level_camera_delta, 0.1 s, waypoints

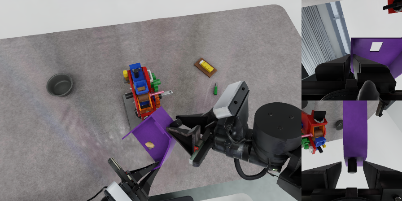R 53 396 112, -82 42 39, -57 -50 -65, 40. L 15 509 39, 75 2 66, -63 -24 73, 3. Camera 748, 0 92 39, 100 0 0

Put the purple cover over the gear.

R499500500501501502499 L499500500500500500497
